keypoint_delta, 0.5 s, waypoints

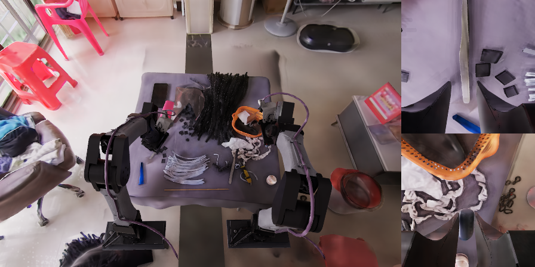R 265 780 433, -2 83 55, 98 -11 19, 18. L -219 871 428, 10 98 16, 85 1 -53, 31. Camera 886, -1 86 51, 100 1 0

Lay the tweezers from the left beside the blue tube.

R500519435556502502530504481 L500500500496500502504500498
